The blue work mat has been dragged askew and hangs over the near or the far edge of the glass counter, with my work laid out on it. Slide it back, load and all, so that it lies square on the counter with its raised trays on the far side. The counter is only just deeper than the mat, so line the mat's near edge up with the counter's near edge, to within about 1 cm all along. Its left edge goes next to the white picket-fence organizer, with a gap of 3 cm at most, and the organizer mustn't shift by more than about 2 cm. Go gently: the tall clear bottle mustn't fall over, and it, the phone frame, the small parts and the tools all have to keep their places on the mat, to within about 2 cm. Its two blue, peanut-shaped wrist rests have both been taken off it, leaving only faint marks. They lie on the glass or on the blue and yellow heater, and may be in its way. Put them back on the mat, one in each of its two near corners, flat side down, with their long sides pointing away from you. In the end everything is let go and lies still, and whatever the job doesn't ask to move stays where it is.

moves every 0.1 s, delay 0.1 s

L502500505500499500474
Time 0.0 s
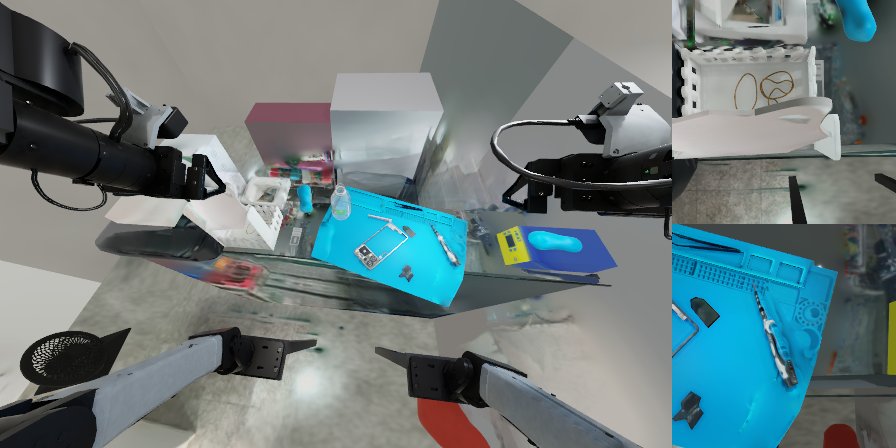C559 R581563299500587549600505491098 L433559313503589546599504487098

L504500510500498500474
L509500524499494500487
L515498536500491500500
L520494551501486500500
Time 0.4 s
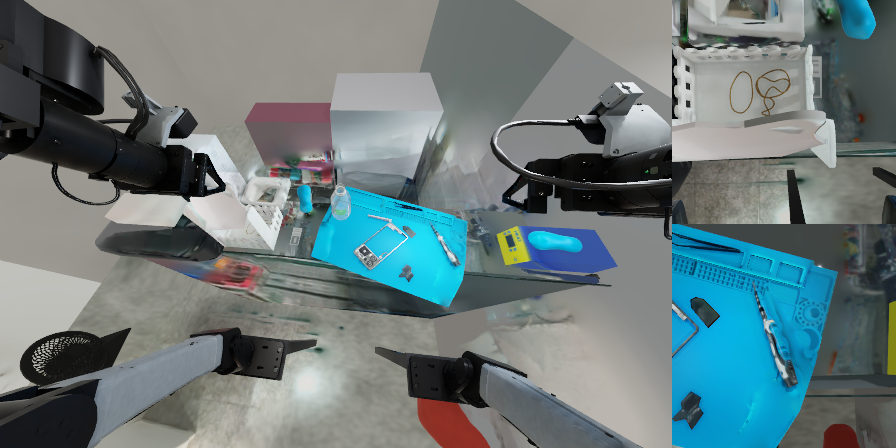C559 R581563299500587549600505491098 L435561317502591542599503487073

L522492559502482500500
L524497563503480500500
L524504562502479501500
L525518556502480501500
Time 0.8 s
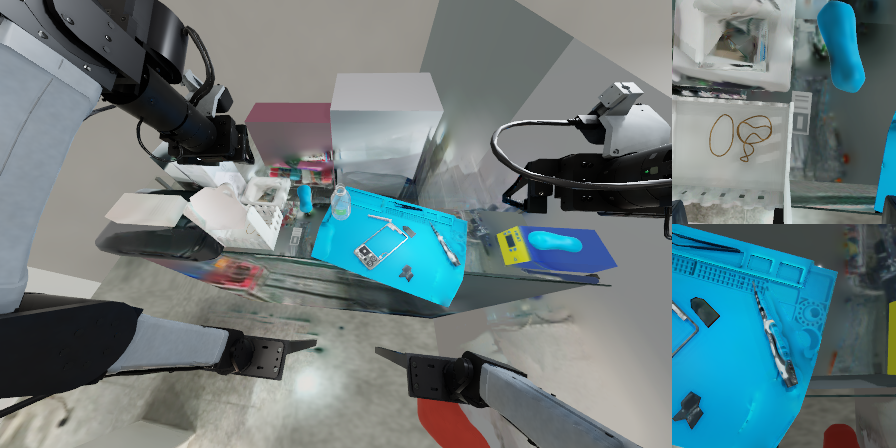C559 R581563299500587549600505491098 L445563335497592540600504498073

L525529550503482500500
L524542538503486500500
L522551527503489500500
L521564515499492501500
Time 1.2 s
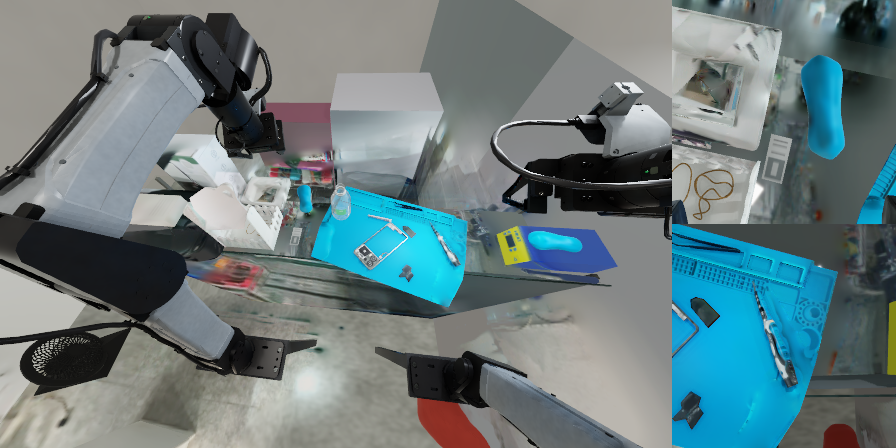C559 R581563299500587549600505491098 L454574351492590542599504512073

L520571509498494501500
L520572508498495501500
L519572506498496501500
L517564505498496502500
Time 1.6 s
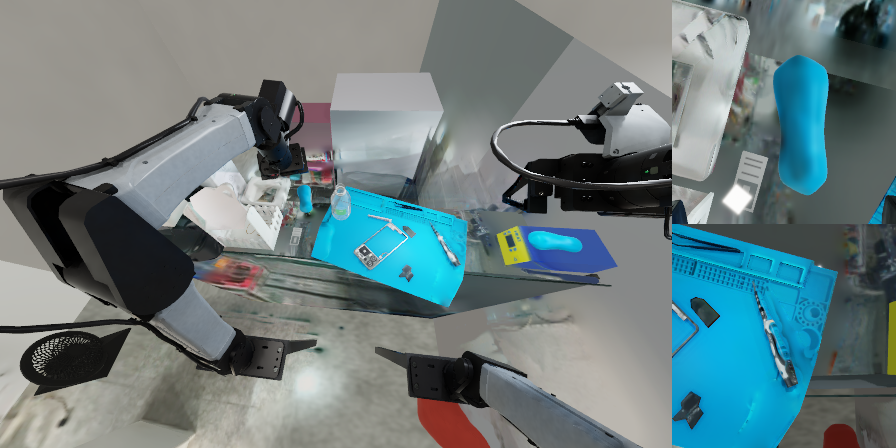C559 R581563299500587549600505491098 L462596355491590542599503515073

L515557504497497502500
L510540504499497501500
L506528503499497501500
L503515501
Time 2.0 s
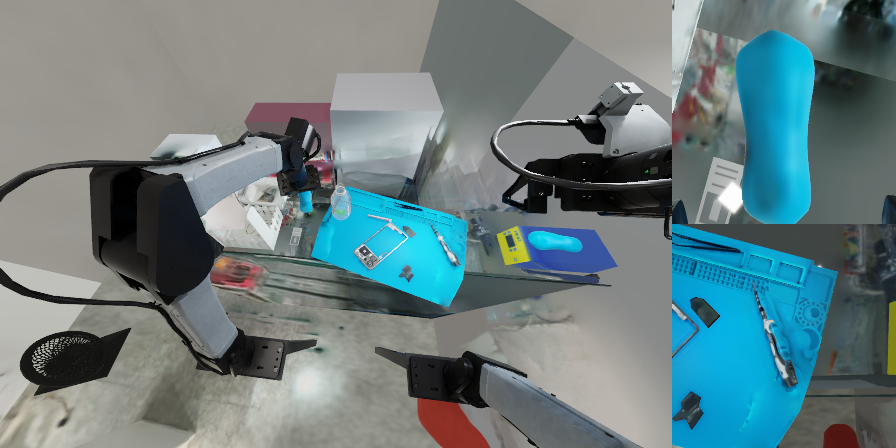C559 R581563299500587549600505491098 L467613357489591540599504517073

L502508501
L502505501
L501505501
L501505501
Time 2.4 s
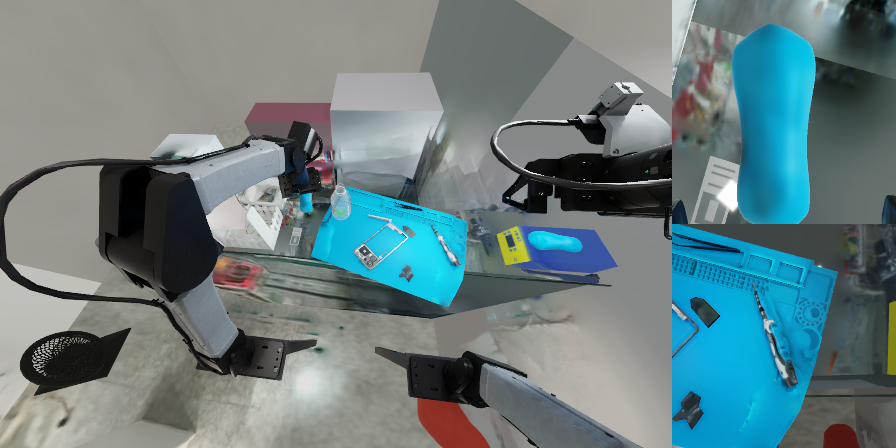C559 R581563299500587549600505491098 L467615357489591540598504518073

L501505501
L501505500
L500504500
hold
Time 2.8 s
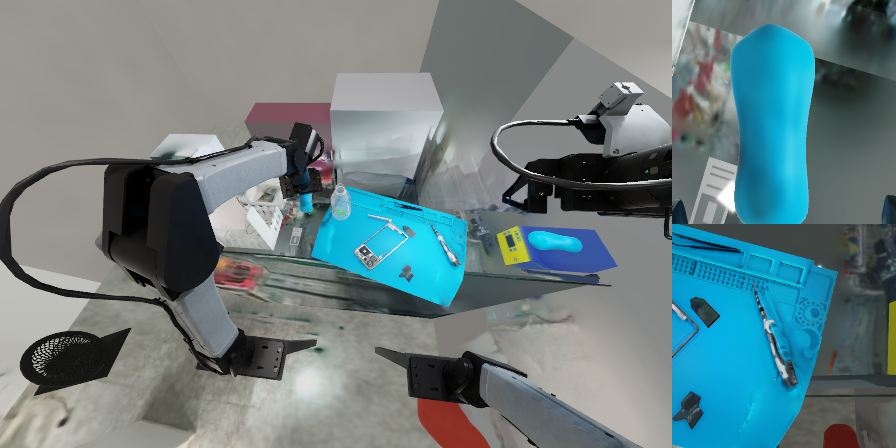C559 R581563299500587549600505491098 L467615357488591540598505518073

hold
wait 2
L499505503
L497509507
L493522512
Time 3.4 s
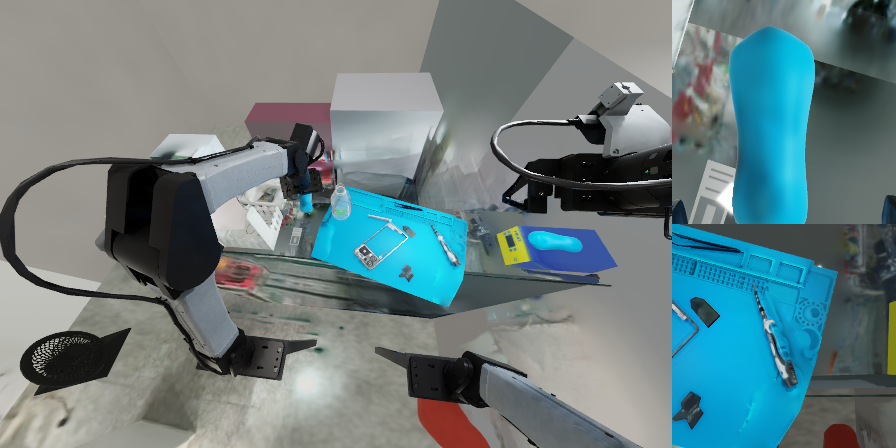C559 R581563299500587549600505491098 L468616358488591540598505519073

L490530516
L490534512
L489534506
L492527502
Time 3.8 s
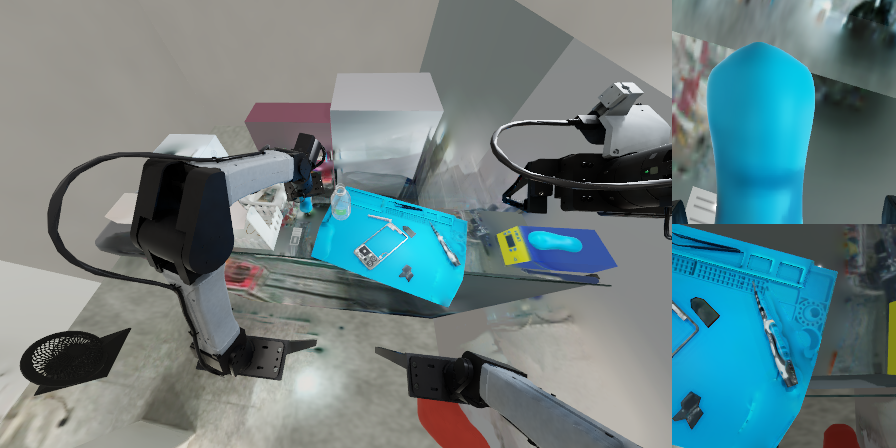C559 R581563299500587549600505491098 L467626362488590541598505519073

L494521501
L495512500
L495505500
L495501501
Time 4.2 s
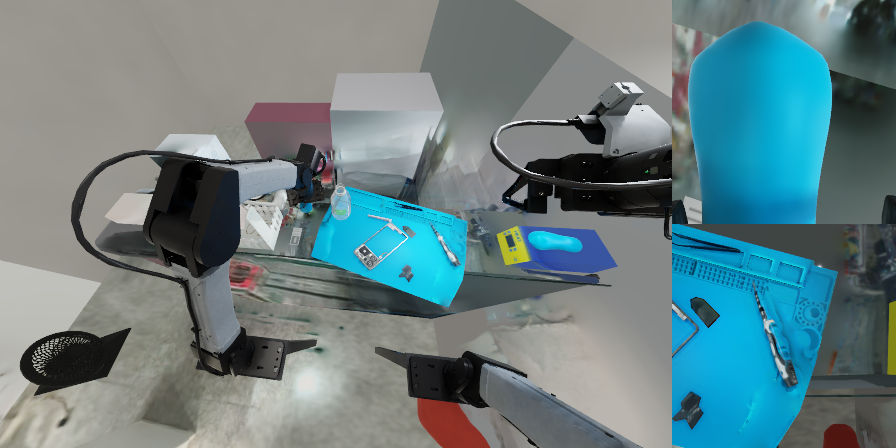C559 R581563299500587549600505491098 L467632362487591540598505519073

L495500502
L495500502
L495500502
L497500501
hold
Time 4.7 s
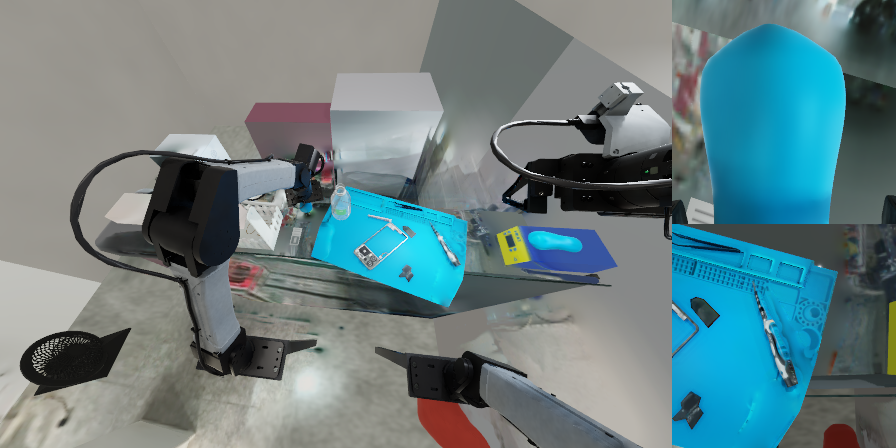C559 R581563299500587549600505491098 L465633363487591540598506519073

hold
hold
L501500500500500499460
L501500500500499500460
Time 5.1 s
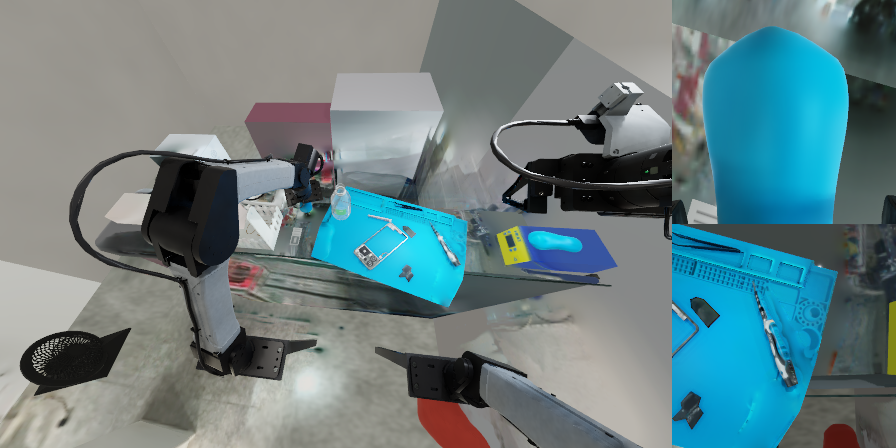C559 R581563299500587549600505491098 L465633363488591540598505518063

L500500500500499500460
L499500500500499500460
L499499500501499500460
L499499500501499500460
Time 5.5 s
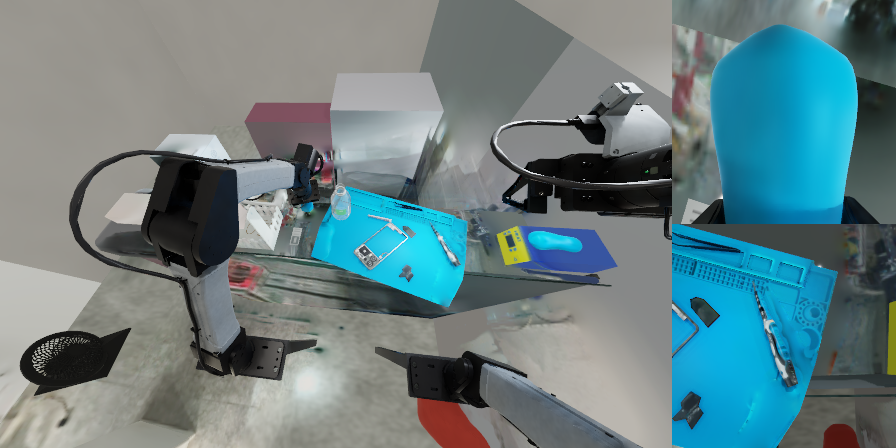C559 R581563299500587549600505491098 L466633363488591540598505518042

R500503500 L499494500
R500507500500501500500 L499488500
R501516501500504501500 L500472497500501500490
R501520502500505501500 L501456494501502500490
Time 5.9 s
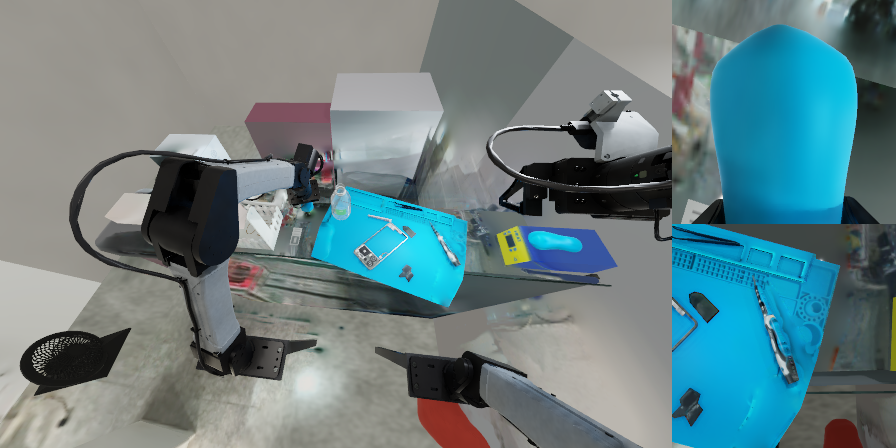C559 R581566299500588547599505491098 L465633362488591539598505518042

R501530500500509502500 L505454479503511500490
R502536500500511502500 L512454469507520498490
R502544499499513503500 L515463454506527497490
R503547499499514503500 L518475446504531498490
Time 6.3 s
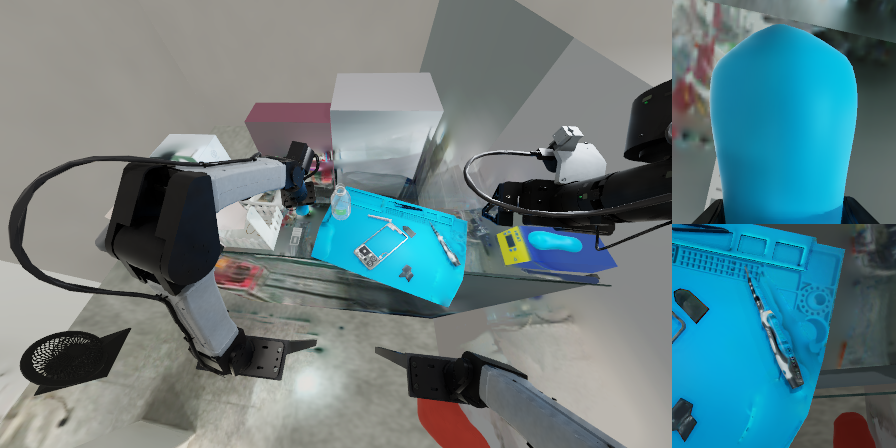C559 R581579300500589545599507485098 L464626353490592538599507510042

R502549499499515503500 L523484443503534498490
R503548499499516503500 L525487442503534498490
R503548500499516503500 L538486446504529498490
R504548500498516503500 L549487449504524497490
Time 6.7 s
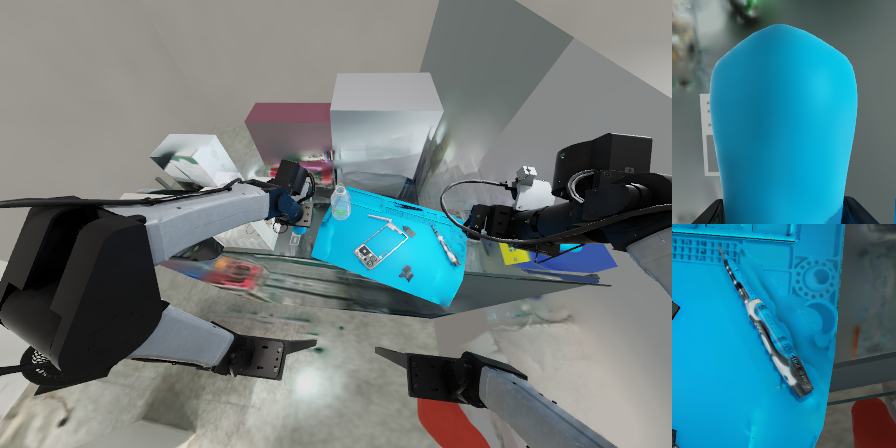C559 R582598301503591542596510472098 L468624334502592538598506480042

R503547501498515503500 L555495460504517497490
R504548501497515503500 L550503468503510497490
R503542501497513503500 L531511482503503497490
R503535500498512503500 L514518493502499498490
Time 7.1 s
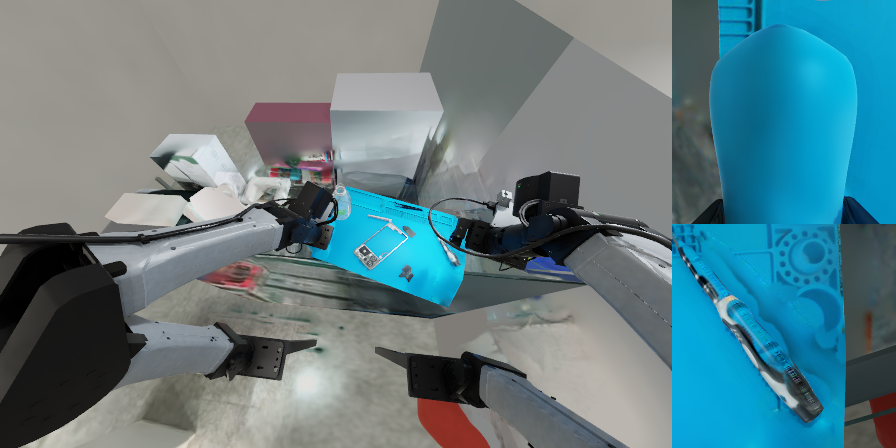C559 R583614302505592539591512460098 L485625321512592538591505460042

R502523501499509502500 L501520498501497500490
R502515501499507501500 L498518498500497501490
R502506502500505500500 L499508500
R502502502501504499500
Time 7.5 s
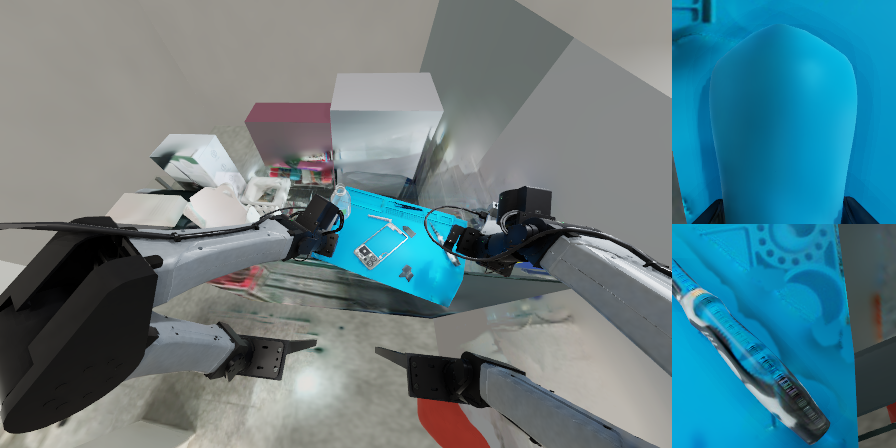C559 R583623301505593536587513453098 L486632320513591538592504460042

R501499502501503499500 L501498501
R501499502 L501498501
R501499502 L501498501
R501499502 L501499501
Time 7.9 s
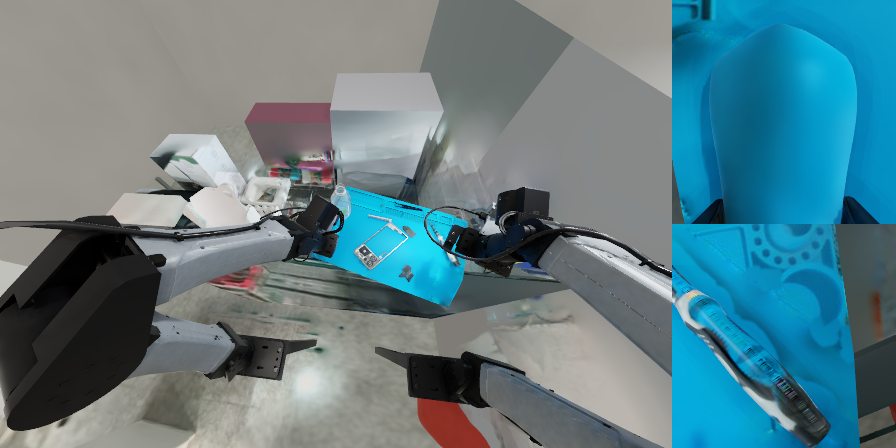C559 R583623301506593536587514452098 L486632319513592538592503461042

R501499502 L501499501
L500499502
hold
hold
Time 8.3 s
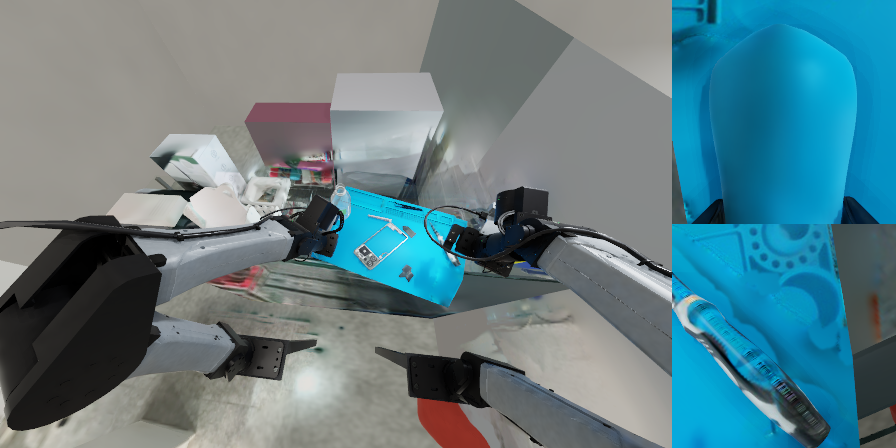C559 R583623302507593537586513451098 L486632320512591539592504462042

hold
hold
hold
hold
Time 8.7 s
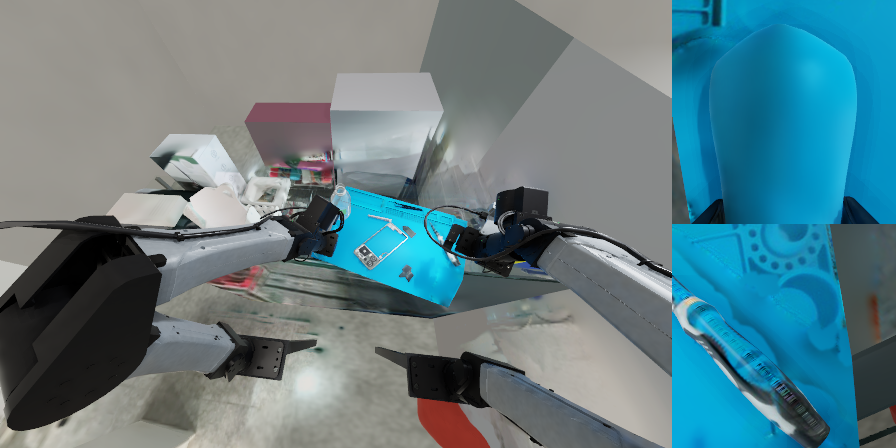C559 R583623302507593537586513450098 L486632320512591540593504462042

hold
hold
L500499499500500500519
L500499500500500500519
L500499500500500500516
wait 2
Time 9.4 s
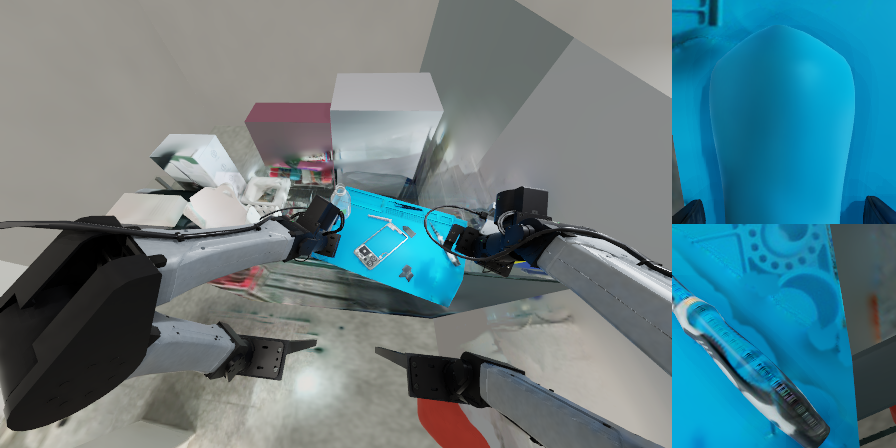C559 R583623302507593537586513450098 L486632320512591540592504462060

hold
R500504501 L500492500
R500509502500499500500 L500484500501499500500
R499521503500497500500 L500480502506490495539
R498531501498496500500 L502476507512482489539
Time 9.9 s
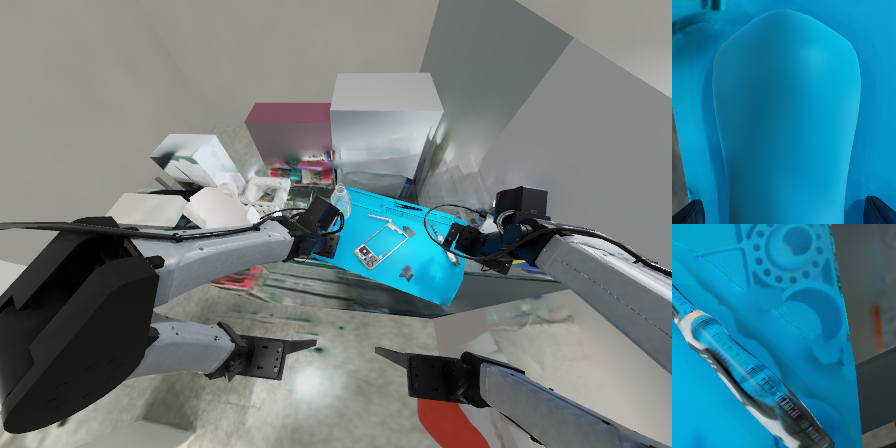C559 R584624304508592539586514451098 L486632319511592539593505463069

R496530498497496501500 L501486507512482489519
R496524497497496501500 L496502502507485493500
R496515497498496501500 L495509500503491497500
R496512497498497501500 L496509500501495499500
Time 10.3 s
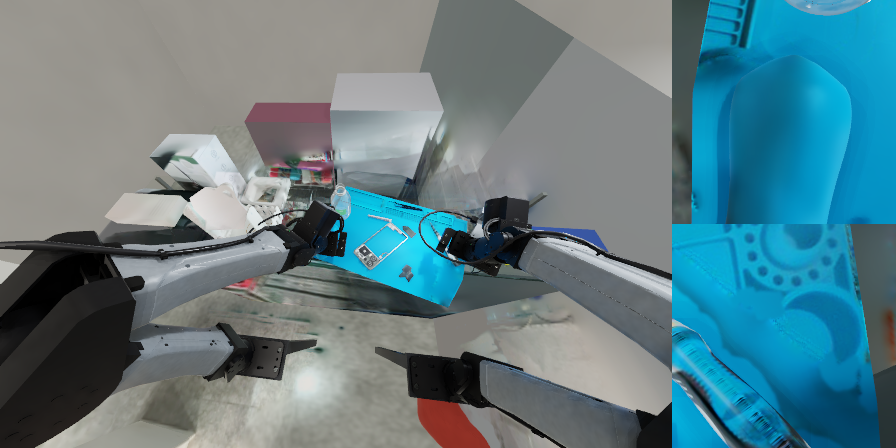C559 R584632305508592538587513452098 L486629320513585551597499477098

R496511496499497501500 L497509500
R497511497 L498510499
R496511495498498501500 L497511497
R496511494497498502500 L498512497498499501500
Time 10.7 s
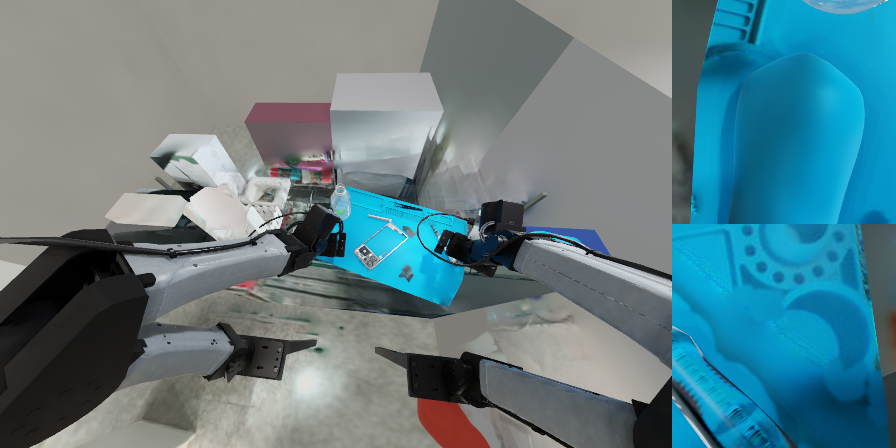C559 R584635305507592539587513453098 L486631320513584552598498480098

R495511493497498502500 L498512495497500501500
R494512492497498503500 L498512495497500501500
R494512492497498503500 L498511495497500501500
R494512491496498503500 L498511494496500501500
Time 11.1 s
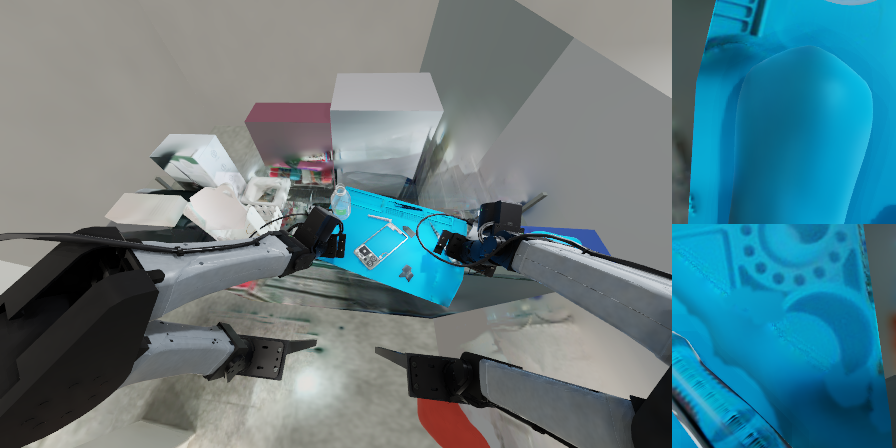C559 R584635305508592539587513453098 L486632320512585552598498480098

R494512490496498503500 L498510494496500501500
R494511490496498503500 L498510494496500501500
R494512490496498503500 L498510494496500501500
R494512490496498503500 L498510494496500501500
R494512490496498503500 L498510494496500501500
R494512490496498503500 L498509495496500501500
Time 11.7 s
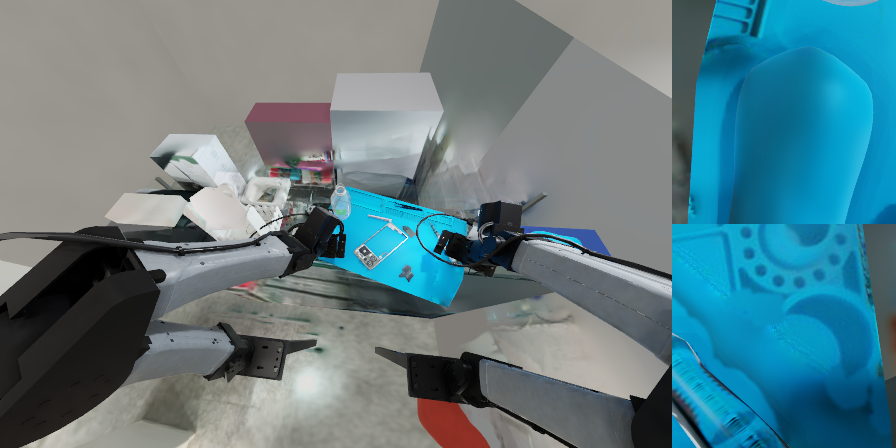C559 R584635305508592539587513453098 L486632320512584552598498480098

R494512490496498503500 L498509495496500500500
R486508496496497504500 L508507492496501499500
R477504502496497506500 L517505488496502498500
R467503505497495510500 L530501485495505494500
R460502507499494515500 L540498483493508489500
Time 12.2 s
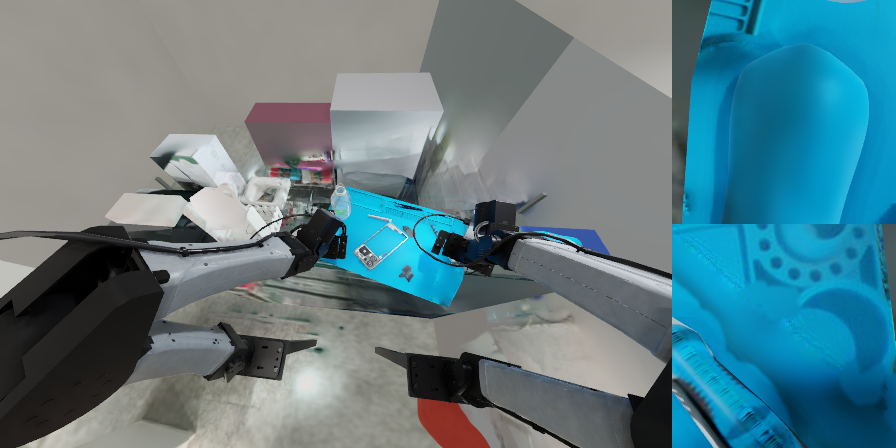C559 R582636306508592538588511455098 L487632319511584553598500480098

R455498510503492520500 L540493487493509487500
R447494513505489524500 L542489489494510486500
R439491517506487526500 L538488490495510486500
R432488521507484528500 L535488492496509487500
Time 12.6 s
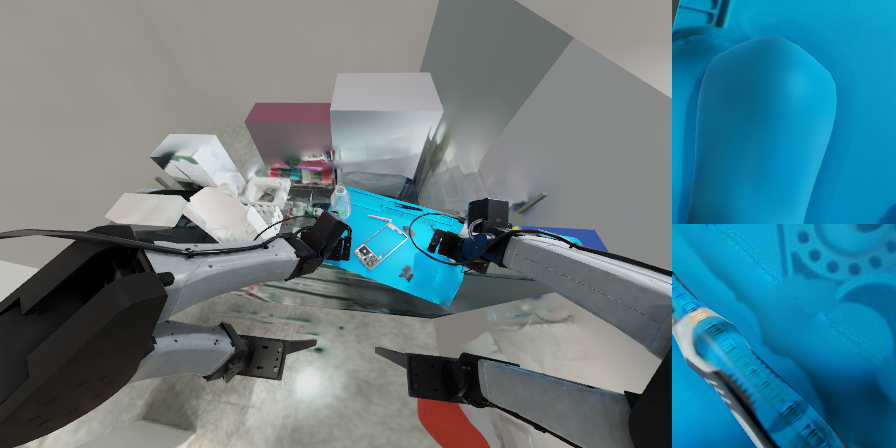C559 R580636306507592537589511455099 L489632318511584553598500480099

R430488523507484528500 L533488493496508487500
R428488525507483529500 L531488493496508486500
R427487526507482530500 L530488494496507486500
R428487524507482530500 L531487493496508485500
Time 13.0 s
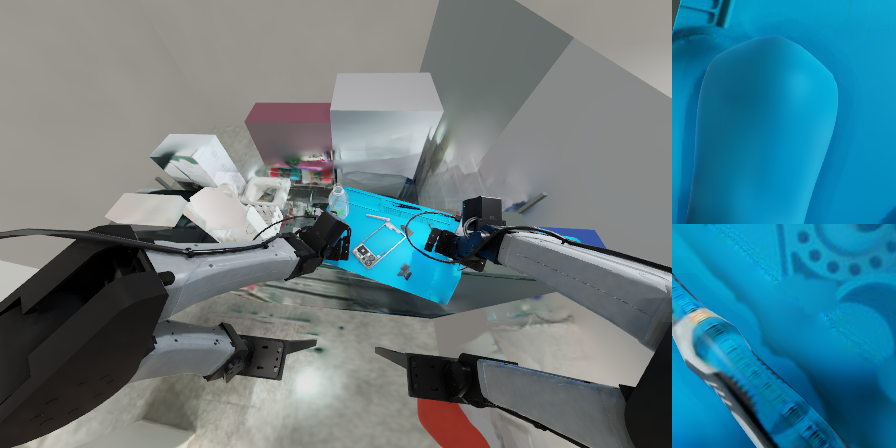C559 R578636308508593537589509456099 L488632318508584553598502482099

R427487524507482530500 L530487493496508485500
R427488524506482530500 L530487493496509484500
R425487525506482530500 L529487493496508484500
R424487524506482530500 L528487493496508484500
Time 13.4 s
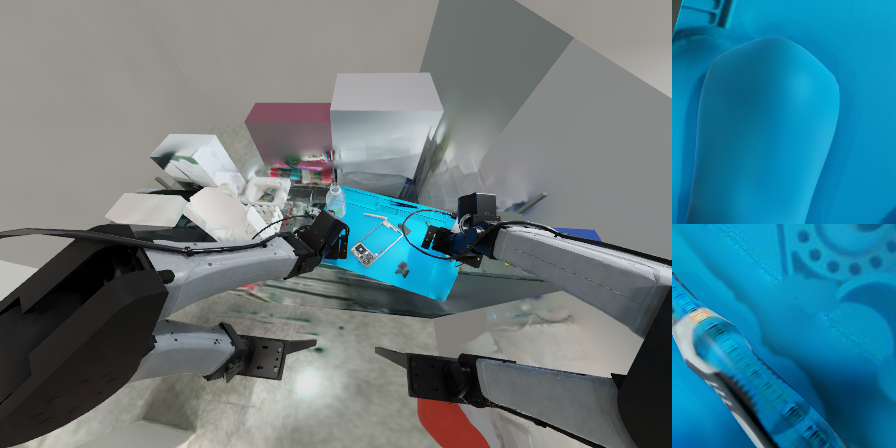C559 R577636310507593537591509459099 L486632319506584554599502485099

R425487523506482530500 L529487492496509484500
R425487522506482530500 L530487492496509483500
R424487522506482530500 L530487492496509483500
R424488521505482530500 L530487492496509483500
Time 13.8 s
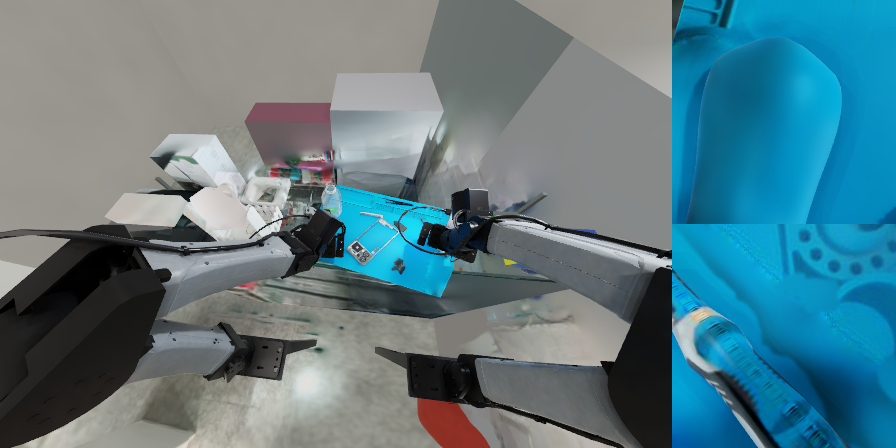C559 R574636313506593537592510461099 L483632320504584554599503488099

R424488520505482529500 L531487492496509483500
R424488520504482530500 L531487492496509483500
R424488519504482530500 L532487493496509483500
R424488519504482530500 L531487493496509483500
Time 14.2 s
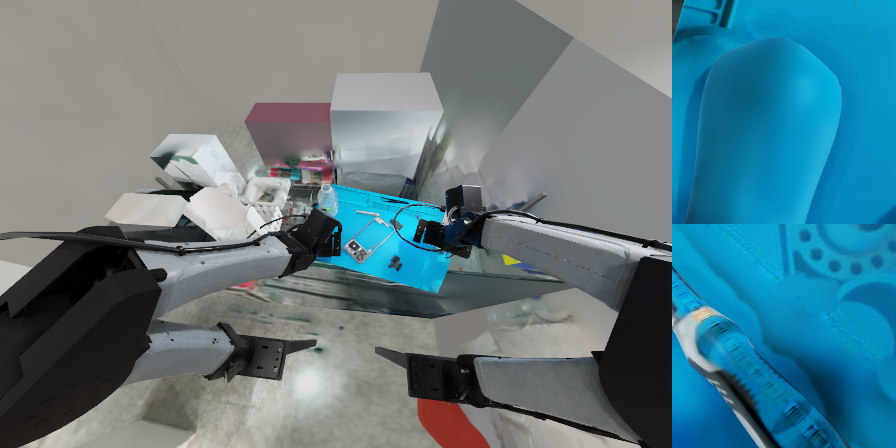C559 R572636316505593538593510464099 L480632320503584554600503491099

R423488518504482529500 L531487493496509483500
R421488518504482530500 L530487493496509483500
R421488518504481530500 L530487493496509483500
R422488517503482530500 L531487493497509483500
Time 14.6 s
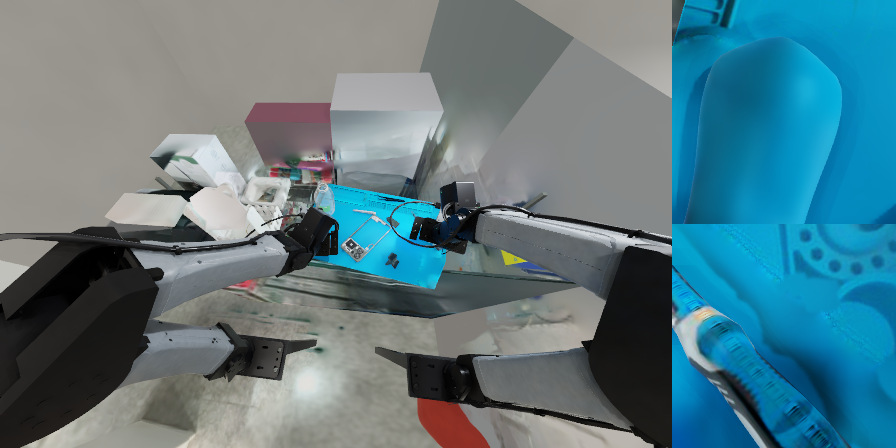C559 R569636319504593538594510466099 L478632321501584554600503494099

R421488517503482530500 L531487493497509483500
R421488516503481530500 L531487494497509483500
R419488516503481530500 L531487495497509483500
R419488515502481530500 L531487495497509483500
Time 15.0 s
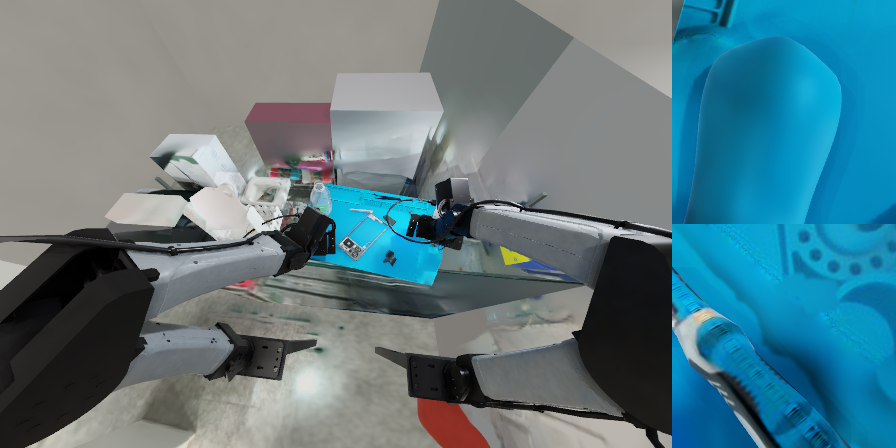C559 R567636322503593538594510468099 L476632321500584554600503496099

R419488515502481530500 L531487495497509483500
R418488514502481530500 L530487495497508483500
R418488513502481530500 L531487495497509483500
R418488512502481530500 L532487496497509483500
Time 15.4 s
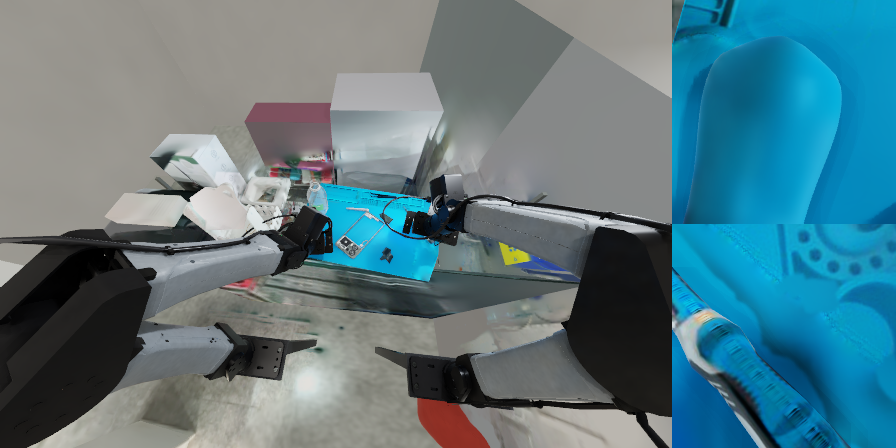C559 R565636325502593538595510471099 L474632321498584554600503499099

R418488512501481530500 L531487496498509483500
R417488512501480530500 L532487496498509483500
R415488513501480530500 L530487497498508483500
R415488511501480529500 L530487497498508483500
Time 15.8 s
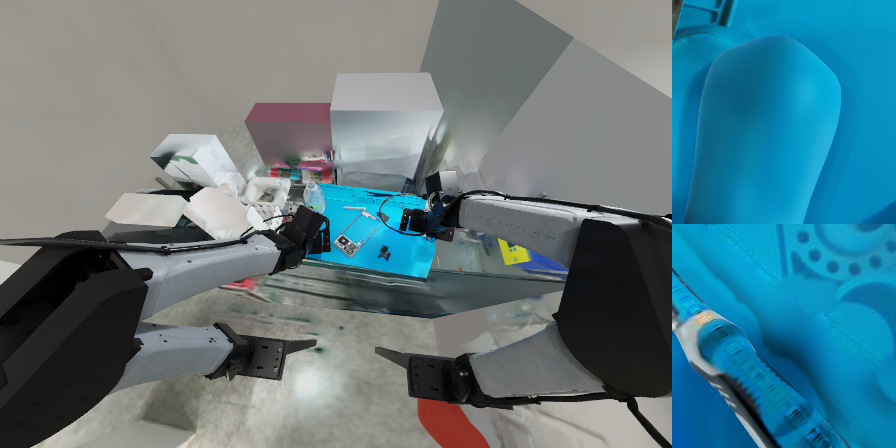C559 R563636327501593538596510473099 L472632322497584554600503501099

R414488510501480530500 L530487498498508483500
R415488509501480530500 L531487498498509483500
R414488509500480530500 L531487498498509483500
R413489509500479530500 L531487498499509483500
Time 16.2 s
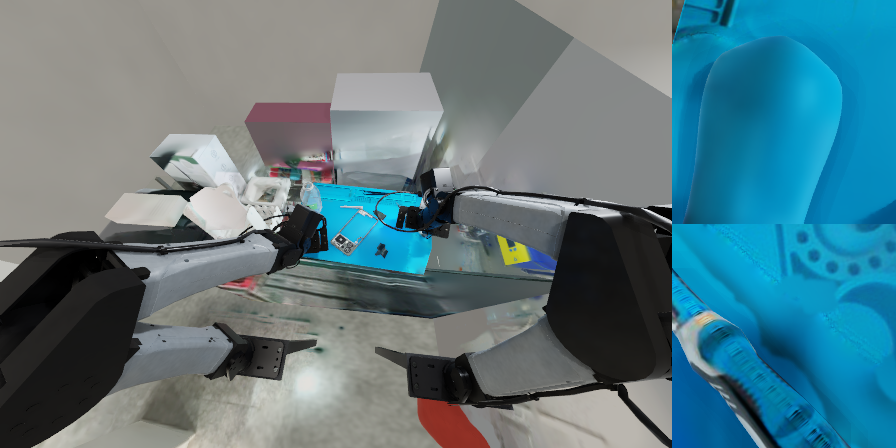C559 R561636330500593538596510475099 L469632322495584554600503504099

R414489508500480530500 L532487498499509483500
R416489505500480529500 L533487498499509483500
R418489503500480529500 L535487498499510483500
R419489502500481529500 L536487498499510483500
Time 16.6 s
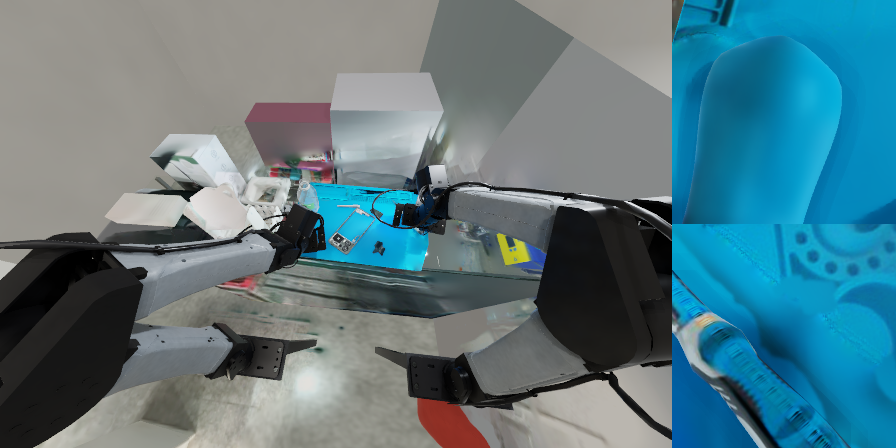C559 R559636332499593538597510476099 L468632322494584554600503506099

R419489501500481530500 L536487498499510483500
R419489501500481530500 L536487498499510483500
R419489501500481530500 L536487498499510483500
R419489501500481530500 L536487498499510483500
R419489501500481530500 L536487498499510483500
R419489501500481530500 L536487498499510483500
R419489503500480529500 L535487497498510482500
R418489505500480529500 L534488497498509482500
R416489506500479529500 L532488497498508482500
R416489506500479528500 L532488497498508483500
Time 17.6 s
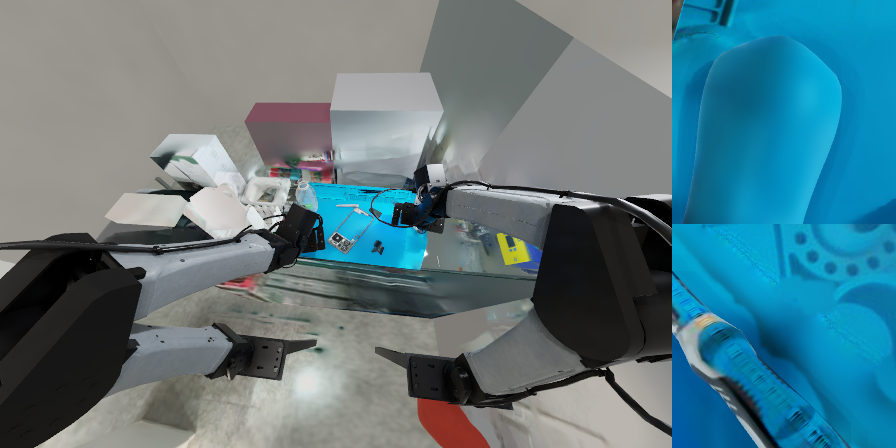C559 R558636333499593538597510477099 L467632322494584554600503507099

R413489506500478529500 L531488497499508483500
R412489506500477529500 L530488497499507483500
R414489504499478529500 L532488497499508483500
R415489502499478528500 L533488498499508482500
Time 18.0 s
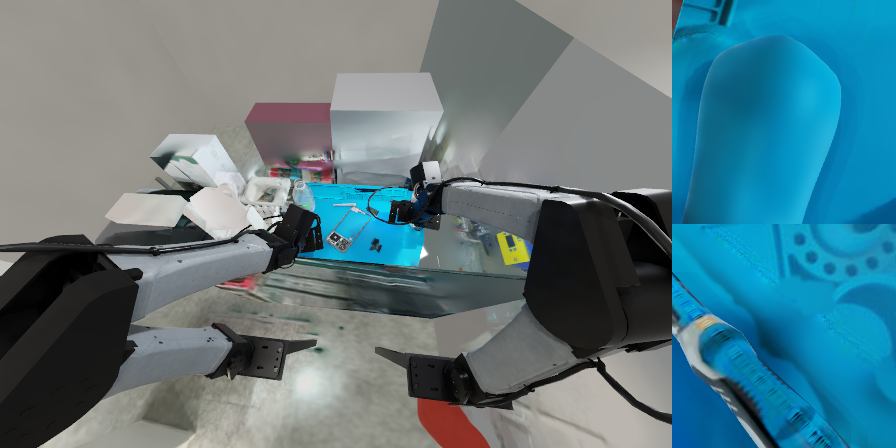C559 R556636336498592538597511480099 L465632322492584554599503510099

R416489501499479528500 L534488498499509482500
R417490500499479528500 L534488498499509482500
R419490498499480528500 L536488498499510483500
R421490497499480528500 L538488498499510483500
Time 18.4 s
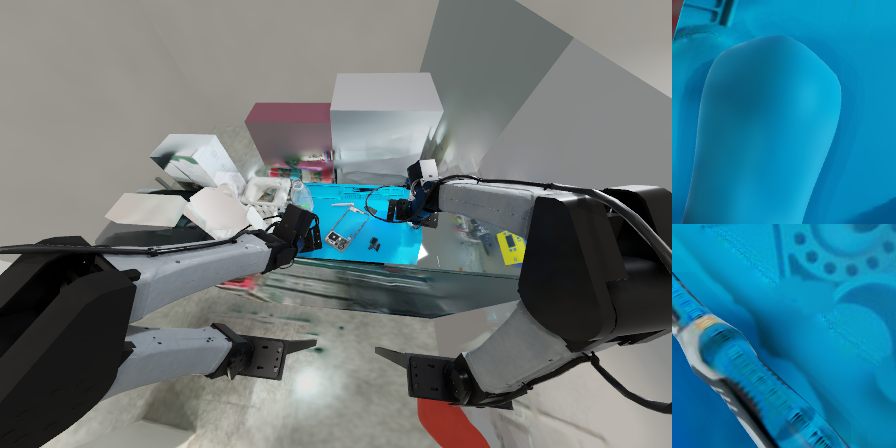C559 R554636337497593538598510481099 L464632322492584554599503511099

R421490497499480528500 L538488498499510482500
R421490496499481528500 L538488498499510482500
R421490496499481528500 L538488498499510483500
R421490496499481528500 L538488498499510482500
R457497497499489517500 L521495497498507487500
R493503497498498505500 L504501496496504492500
R498501498499499504500 L500499498498503494500
R504498500500500502500 L497497499499502497500
R503493500 L497496499499502497500
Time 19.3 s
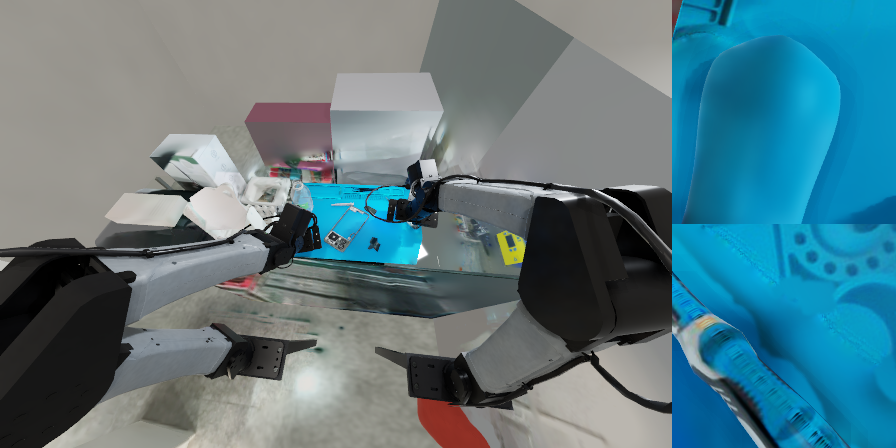C559 R554636337497593538598510481099 L464632322494584553599501511099

R502487499 L498494499
R503470499500500502500 L499490499
R504452500501502502500 L500486499
R520445503505512501473 L501478502
